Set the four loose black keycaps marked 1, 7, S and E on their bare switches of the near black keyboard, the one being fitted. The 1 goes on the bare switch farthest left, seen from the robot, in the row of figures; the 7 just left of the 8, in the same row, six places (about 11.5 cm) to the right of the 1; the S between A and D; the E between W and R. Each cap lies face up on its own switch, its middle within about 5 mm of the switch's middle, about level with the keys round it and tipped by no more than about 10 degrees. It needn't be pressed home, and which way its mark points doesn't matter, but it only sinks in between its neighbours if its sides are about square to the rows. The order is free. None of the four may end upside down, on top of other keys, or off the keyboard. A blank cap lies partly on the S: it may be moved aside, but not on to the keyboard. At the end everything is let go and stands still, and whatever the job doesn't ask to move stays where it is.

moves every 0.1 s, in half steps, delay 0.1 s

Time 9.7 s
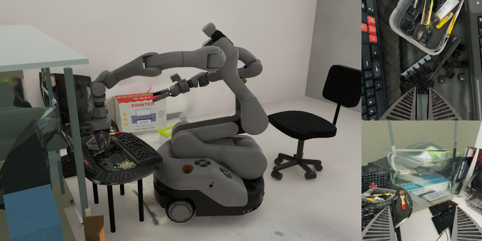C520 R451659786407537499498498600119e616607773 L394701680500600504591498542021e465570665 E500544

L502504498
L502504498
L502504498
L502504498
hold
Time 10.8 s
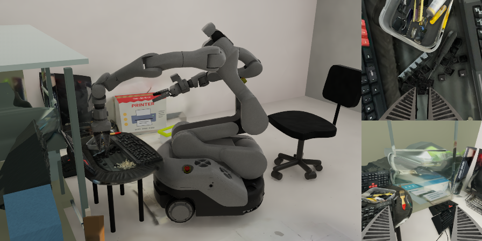C520 R451659786407537499498498600119e616607773 L395704679501600504595498530021e465572665 E500544

L498512500
L500512500
L500512500
L500512500
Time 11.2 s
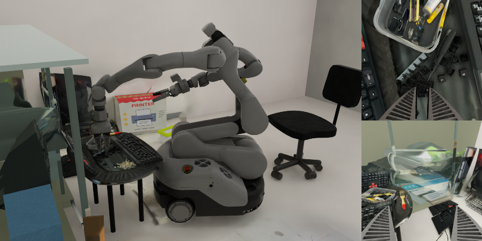C520 R451659786407537499498498600119e616607773 L394706679501600504596498529021e465573665 E500544

L500510500
L500508500
L498510500
L498508502
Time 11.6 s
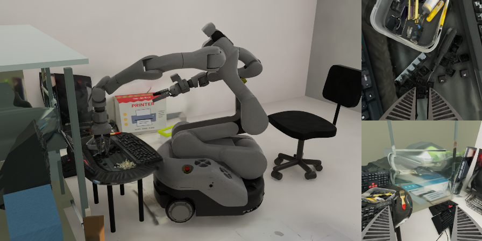C520 R451659786407537499498498600119e616607773 L395708679501600504596498529021e465574665 E500544

L498506502
L498502500500500500492
L498500500500500500492
hold
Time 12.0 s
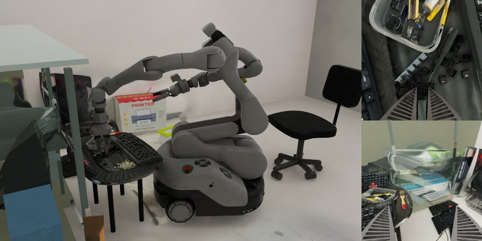C520 R451659786407537499498498600119e616607773 L394708679501600504596498529015e465575666 E500544

hold
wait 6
L504490496
L508480492
L519480469
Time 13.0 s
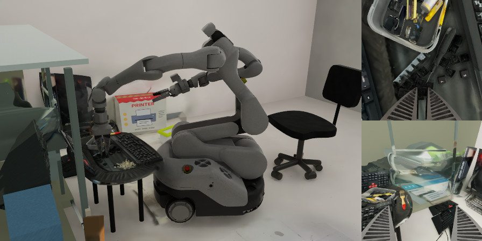C520 R451659786407537499498498600119e616607773 L395707679501600504596498528015e465573663 E500544

L534490453
L532500455
L523508465
L513516483
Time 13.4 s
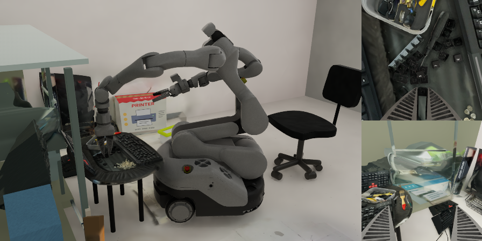C520 R451659786407537499498498600119e616607773 L400707672501600504596498528015e466569654 E500544

L506522494
L504520500
L502514504
L500506504
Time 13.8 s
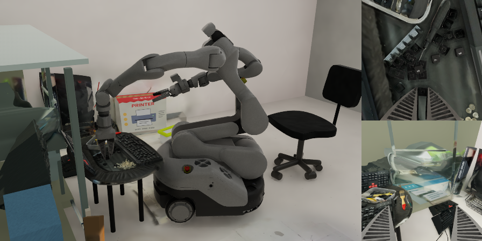C520 R451659786407537499498498600119e616607773 L402711670501600503596498529015e467571653 E500544

L500502504
hold
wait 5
L500500502500500500507
L500500502500500500507
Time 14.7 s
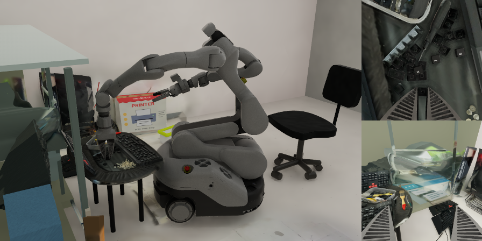C520 R451659786407537499498498600119e616607773 L402711670501600503596498529017e467571653 E500544

L500500500500500500505
hold
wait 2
L500484500
L500468500
